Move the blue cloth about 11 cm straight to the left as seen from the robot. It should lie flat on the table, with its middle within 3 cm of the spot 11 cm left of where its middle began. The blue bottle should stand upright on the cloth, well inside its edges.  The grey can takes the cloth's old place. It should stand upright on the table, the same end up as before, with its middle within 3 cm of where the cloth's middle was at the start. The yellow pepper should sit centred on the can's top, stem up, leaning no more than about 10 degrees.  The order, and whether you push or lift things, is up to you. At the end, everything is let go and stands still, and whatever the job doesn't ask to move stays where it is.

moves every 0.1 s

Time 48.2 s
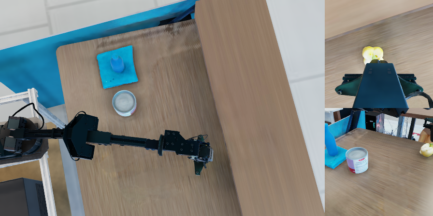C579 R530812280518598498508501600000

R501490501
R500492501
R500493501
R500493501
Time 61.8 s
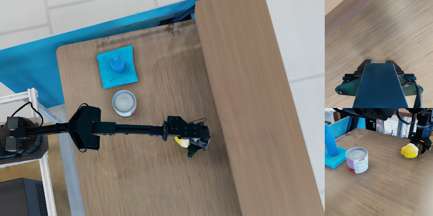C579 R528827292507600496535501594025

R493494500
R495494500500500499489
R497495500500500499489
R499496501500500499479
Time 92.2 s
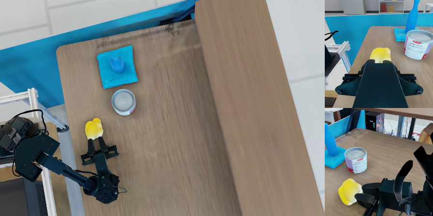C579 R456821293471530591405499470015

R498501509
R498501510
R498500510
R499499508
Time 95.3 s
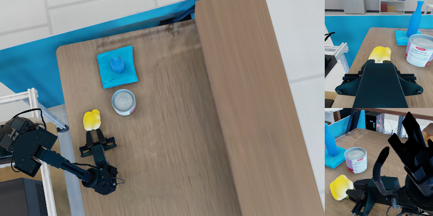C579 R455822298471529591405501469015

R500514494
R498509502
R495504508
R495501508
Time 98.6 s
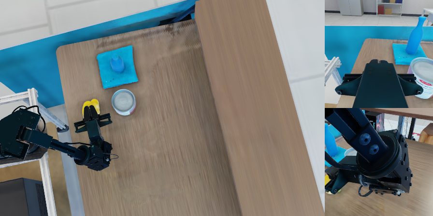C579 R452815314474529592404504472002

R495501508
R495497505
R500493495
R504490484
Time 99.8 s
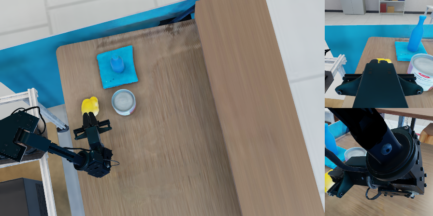C579 R452814308472530591405501470002

R500502493
R499501496
R499501497
R500501497
R499501497
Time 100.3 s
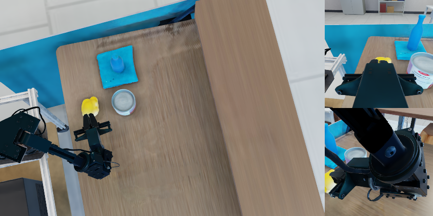C579 R452814308472530591405501470002

R499501497
hold
hold
hold
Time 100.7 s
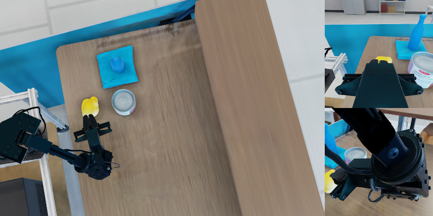C579 R452814307471530591405501469002

hold
R499497500501504500540
R498494501503508501540
R499493507504510501533
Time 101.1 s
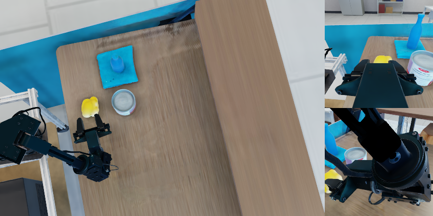C579 R452814307475528592404501473039

R500494513504511501515
R498497518502507501505
R497500521
R497505518
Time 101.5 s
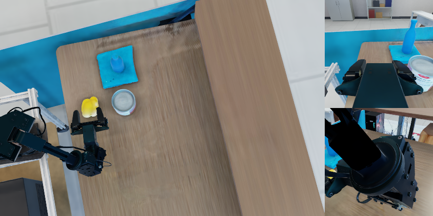C579 R452812311484525595402501483049

R496509515
R498512509
R500513504
R500513503
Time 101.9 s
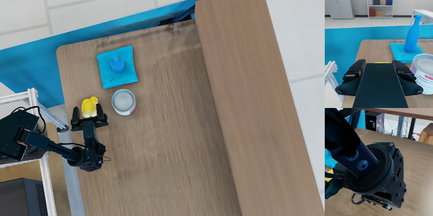C579 R451817314483526595402502482049

R500511503
R500507502
R502505502
R503507501
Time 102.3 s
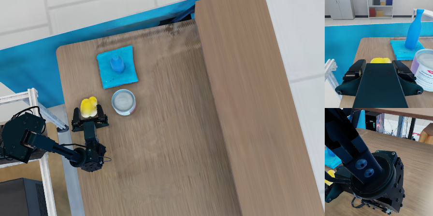C579 R451820314483525595402501482049

R504507501
R503507502
R502508502
R502505502
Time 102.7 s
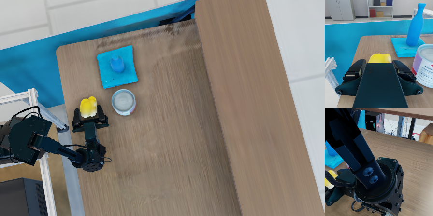C579 R450822315483525595402500482049

R502502502
R502501502
R502501502
R502501502
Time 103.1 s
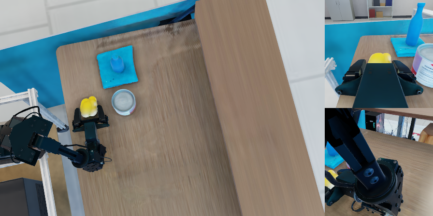C579 R451822315483525595402500483049

hold
hold
hold
hold
R498499502
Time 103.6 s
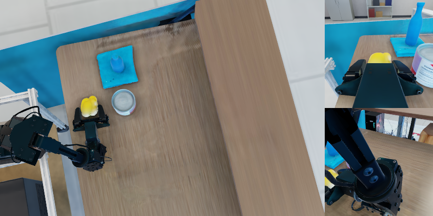C579 R451822315484525595401500483049

R496498505
R497498504
R498499501
R499499500500499499460
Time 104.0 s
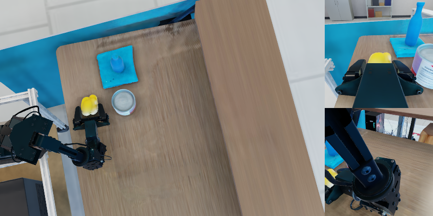C579 R451823316484525596401500483048

R499499500500499499460
R499499500500500500460
R499499500500500500460
R499500500500499500460
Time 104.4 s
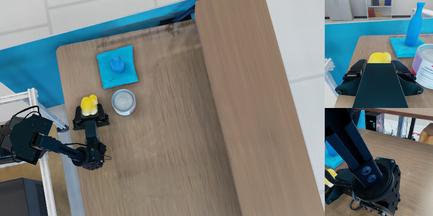C579 R451823316484525596401500483045

R499495500
R499490500
R499484500
R499480501
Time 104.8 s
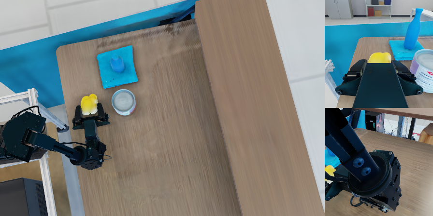C579 R451819316485526595401502484045

R499487500
R499495500
hold
hold
hold
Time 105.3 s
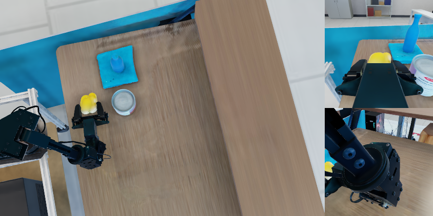C579 R451817316485526595401503484045

hold
hold
hold
hold
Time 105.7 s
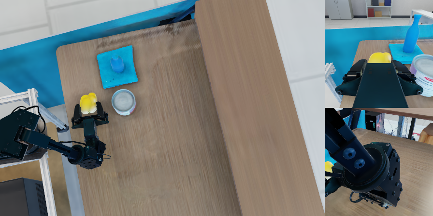C579 R451816316485526595401502484045

R501499497492500498490
R503498494483500496490
R504497492480499494490
R504497491480498493490
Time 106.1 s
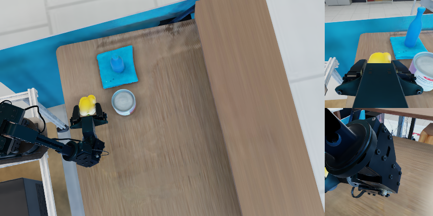C579 R451816314484544589401499483045

R505498491480499493490
R506498491480499493490
R506498492480498493490
R507498492480498492490
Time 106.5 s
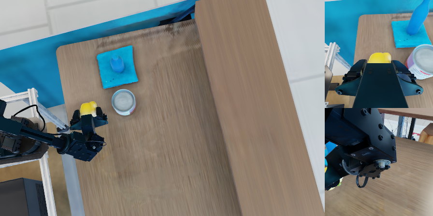C579 R452816311486568572402500481045

R507498491481498492490
R507497491481498492490
R507497491480498492490
R507497492481497491490
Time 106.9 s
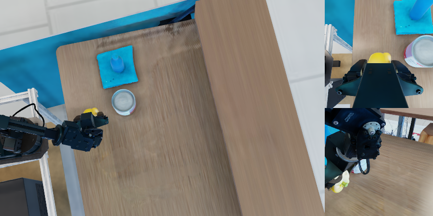C579 R453816307491586550402502479045

R507498492481497492490
R507498492481497492490
R507498492482497491490
R507498492482497491490
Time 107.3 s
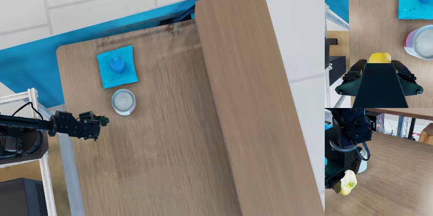C579 R455817303498597524403504475045

R507498493482497491490
R507498493482496491490
R506499493482496492490
R506499493482496492490
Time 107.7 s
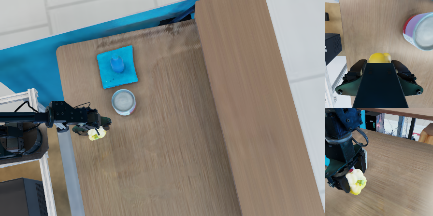C579 R458816298509599496405508471045

R507499494482496492490
R505500495482496492490
R505501495482495492490
R505502495483495493490
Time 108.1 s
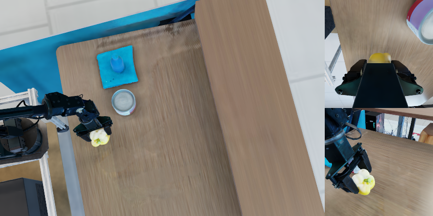C579 R460816294521593470407510466045

R505502495483495493490
R505503494482495493490
R504506495482495494490
R503507495482496494490
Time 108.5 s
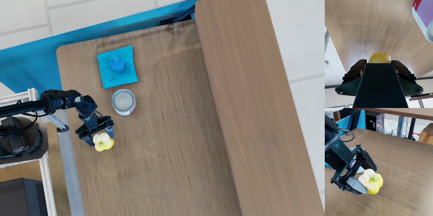C579 R462816291534579449410513459045

R502508496482496494490
R502509496482495495490
R501511498486496497490
R500511499491497499490
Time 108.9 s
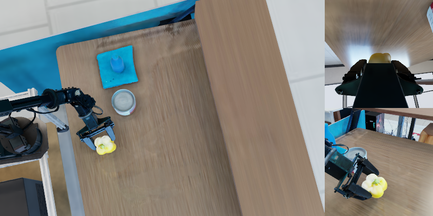C579 R463819289542564435412512454045

R501509499494498500490
R501508499497499501490
R500508500
R500509500
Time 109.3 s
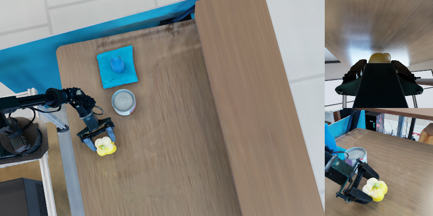C579 R463822288542561433412510454045

R501509500
R501506500
R501503501
R501502501
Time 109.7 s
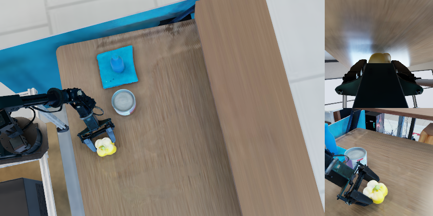C579 R463823288542560432412509454045

hold
R501502501
R501502500
hold
hold
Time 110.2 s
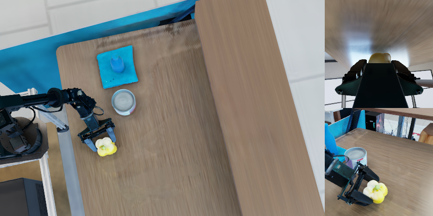C579 R463824288542561432412509453045

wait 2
R500491501
R500482502
R502476505500493499490
R503472506501486498490
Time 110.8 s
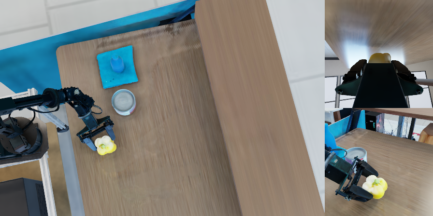C579 R464818289546560435416506446045

R503472509501483499490
R504473512502483499490
R504477516502483499490
R506480520502483498490
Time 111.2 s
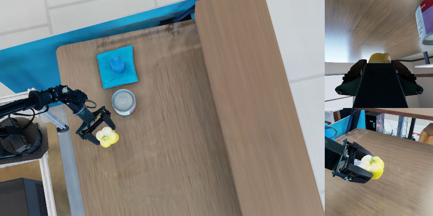C579 R466809293561560448432506427045

R507486524501482499490
R507490526501482499490
R508493528501481499490
R509495528501481500490
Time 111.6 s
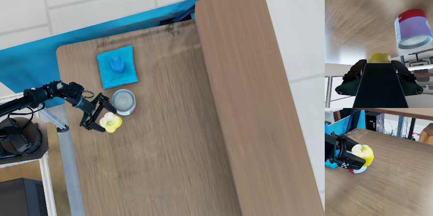C579 R468807303571562466453507412045

R509497528501481500490
R509498526501483499490
R505499516500490499490
R504501514499493499490
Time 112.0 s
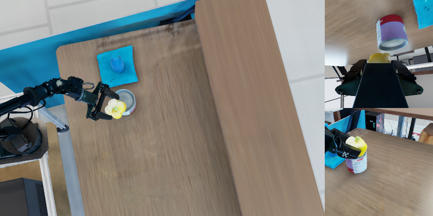C579 R471807311577561482470509405045

R505504515499493500490
R505505515500494500490
R505503512501497500490
R502501508
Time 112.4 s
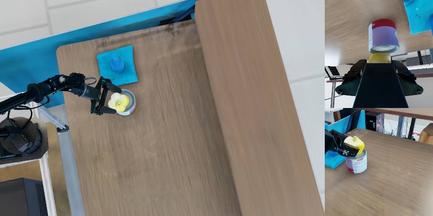C579 R473809315578561486477507403045

R502502504
R501504503
R501506502
R501506502
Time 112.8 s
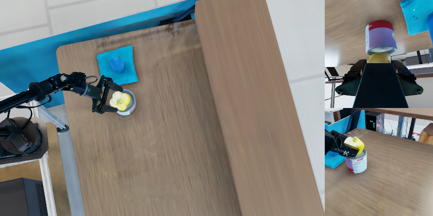C579 R473810316579560487477509403045

R500507502
R500505501
R500501502
hold
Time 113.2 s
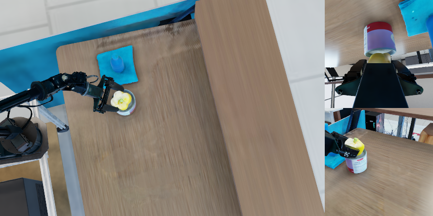C579 R474811317579560487477509403045

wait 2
R502499504
R503497507
R502498505
R501501502
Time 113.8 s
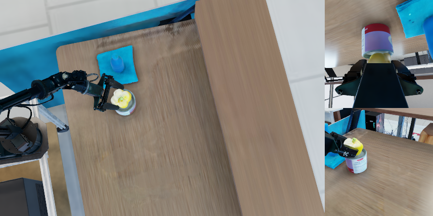C579 R474811318579560488479508403045

R499505500
R498506499
R499505499
R500504500
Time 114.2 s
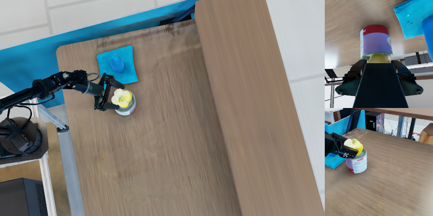C579 R474812319579560488478510403045

R500504499
R499505499
R499504500
R499503499
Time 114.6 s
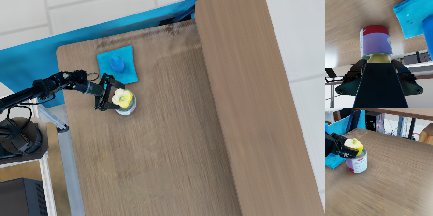C579 R475812319580559488478511403045

R499503499499500501514
R499503499499500501506
R499503499
hold
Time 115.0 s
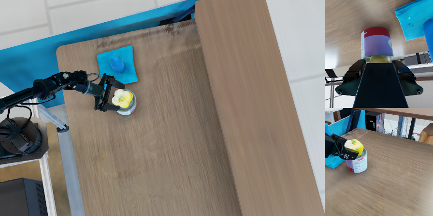C579 R474813319579560488478509403049

hold
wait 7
R502495498
R504490497
R504489498
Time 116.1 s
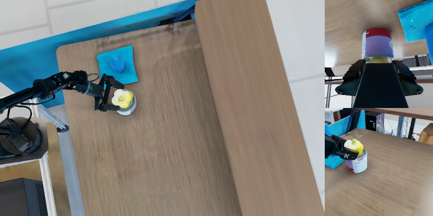C579 R474813319579561487480505402049

R502491499
R501490499
R502490499
R502492500
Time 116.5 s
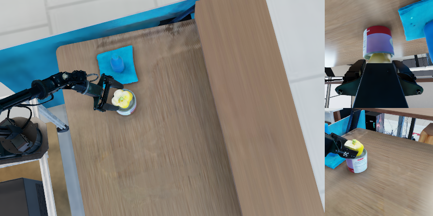C579 R474812318578561488480505402049

R501495500
R502495500
R502495500
R501496500
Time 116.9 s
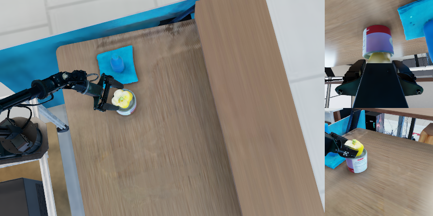C579 R474812319578561488480506402049

R502495500
R501497500
hold
hold
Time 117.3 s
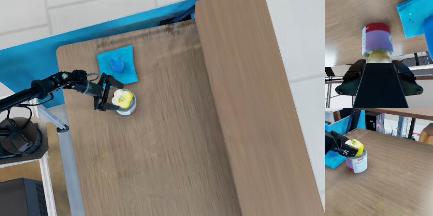C579 R474811319579561488480507402049

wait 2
R500496500
R500492500
R501487500
R500485500
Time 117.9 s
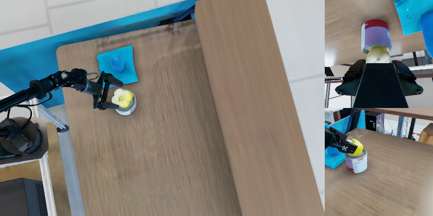C579 R474807319578562490481507402049

R498481502
R496478504
R488473504
R481471501
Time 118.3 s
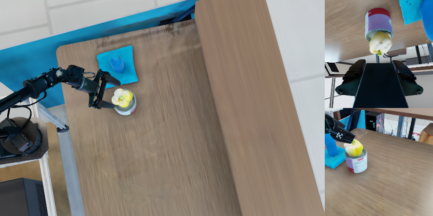C579 R472800318577562486477506403049

R482479502
R486490502
R489497501
R490498501
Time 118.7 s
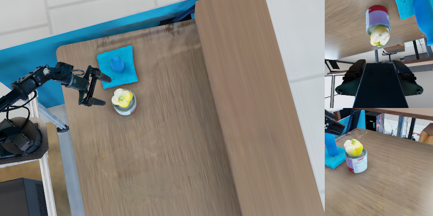C579 R467793318579560488478509403049

R491498500
R492499500
R492500500
R492500500
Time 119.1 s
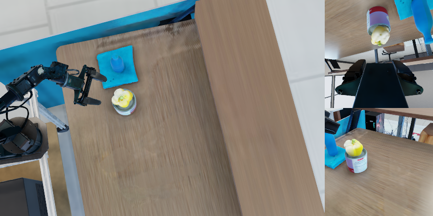C579 R464791318579560488478510403049

R494501500
R497502500
R498503500
R498503500
R499502500
R499502499
hold
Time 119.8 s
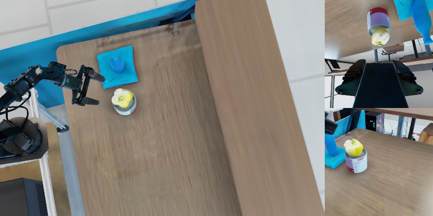C579 R463791318579560488479510403049

hold
hold
hold
hold
